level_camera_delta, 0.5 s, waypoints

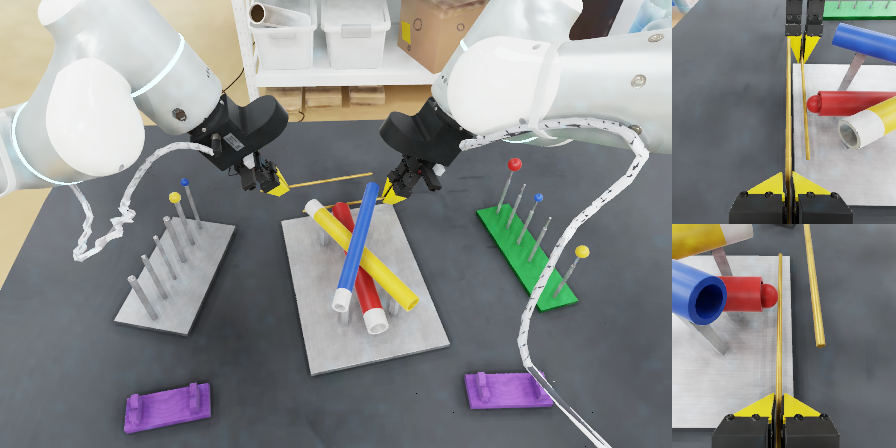R 86 559 548, -48 87 -11, -22 1 98, 3. L -95 517 528, 48 87 11, 21 0 -98, 4. Camera 592, -1 75 66, 100 1 0

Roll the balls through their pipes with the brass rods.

R500500500500500500497 L500527499499500500496
